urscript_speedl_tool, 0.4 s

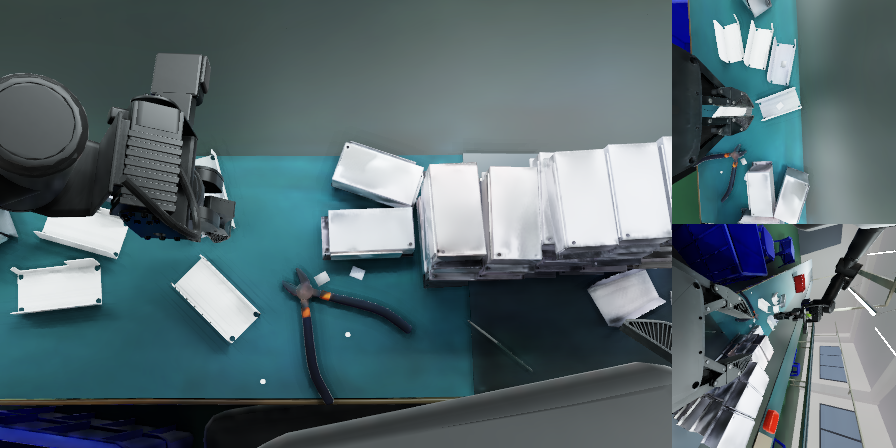R 246 644 27, -75 26 60, 63 0 78, 70. L -147 771 170, 1 100 -1, 100 -1 -5, 17. Camera 836, 0 97 22, 100 0 0

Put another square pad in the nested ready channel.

speedl(in_tool([0.000, 0.000, 0.000, 0.00, 0.00, 0.00]), a=5) # right
rq_move(90) # right
speedl(in_tool([0.004, -0.114, 0.004, 0.00, 0.01, 0.15]), a=5) # left
rq_move(251) # left
